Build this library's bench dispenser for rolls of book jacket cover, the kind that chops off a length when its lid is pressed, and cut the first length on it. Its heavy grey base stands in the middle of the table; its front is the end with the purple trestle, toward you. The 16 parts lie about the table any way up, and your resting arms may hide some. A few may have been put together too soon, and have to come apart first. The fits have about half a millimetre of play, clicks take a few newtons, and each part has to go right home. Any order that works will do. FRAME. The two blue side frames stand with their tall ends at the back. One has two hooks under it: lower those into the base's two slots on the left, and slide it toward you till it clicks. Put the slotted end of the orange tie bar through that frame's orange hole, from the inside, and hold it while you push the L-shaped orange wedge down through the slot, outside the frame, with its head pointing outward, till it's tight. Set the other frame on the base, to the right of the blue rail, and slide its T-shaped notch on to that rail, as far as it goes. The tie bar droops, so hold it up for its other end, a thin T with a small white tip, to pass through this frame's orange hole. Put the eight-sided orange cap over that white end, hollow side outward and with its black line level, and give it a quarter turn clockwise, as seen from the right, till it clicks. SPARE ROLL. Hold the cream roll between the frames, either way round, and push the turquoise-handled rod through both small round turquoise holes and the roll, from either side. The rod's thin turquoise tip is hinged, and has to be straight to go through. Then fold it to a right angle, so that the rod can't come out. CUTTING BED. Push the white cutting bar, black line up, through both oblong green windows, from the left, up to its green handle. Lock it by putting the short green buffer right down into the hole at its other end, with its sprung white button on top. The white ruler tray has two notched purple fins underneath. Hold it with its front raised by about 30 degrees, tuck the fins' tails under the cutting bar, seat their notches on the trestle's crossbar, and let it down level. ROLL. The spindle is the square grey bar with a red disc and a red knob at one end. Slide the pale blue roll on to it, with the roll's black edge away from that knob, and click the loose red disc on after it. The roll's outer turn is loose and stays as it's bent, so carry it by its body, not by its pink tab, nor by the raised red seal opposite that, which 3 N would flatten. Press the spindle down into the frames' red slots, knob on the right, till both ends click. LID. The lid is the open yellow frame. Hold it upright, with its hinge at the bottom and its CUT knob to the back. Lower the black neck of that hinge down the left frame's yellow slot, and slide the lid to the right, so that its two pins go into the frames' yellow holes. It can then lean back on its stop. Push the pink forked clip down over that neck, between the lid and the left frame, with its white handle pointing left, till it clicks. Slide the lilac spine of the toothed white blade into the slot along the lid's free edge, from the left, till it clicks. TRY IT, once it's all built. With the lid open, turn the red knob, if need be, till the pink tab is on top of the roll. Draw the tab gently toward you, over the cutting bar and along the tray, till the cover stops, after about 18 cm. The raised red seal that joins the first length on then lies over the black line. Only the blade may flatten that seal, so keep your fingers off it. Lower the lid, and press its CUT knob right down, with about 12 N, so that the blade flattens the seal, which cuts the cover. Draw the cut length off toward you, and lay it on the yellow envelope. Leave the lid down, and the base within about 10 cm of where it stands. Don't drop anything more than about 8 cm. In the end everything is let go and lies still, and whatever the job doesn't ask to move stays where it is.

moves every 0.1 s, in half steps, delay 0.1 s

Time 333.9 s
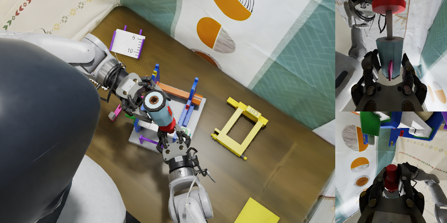C571 R502730327478516596405519475026e534706189 L499699322578500437563492578059e374675355

L503502500
hold
hold
L502498499503500500490
L502494499505502504490
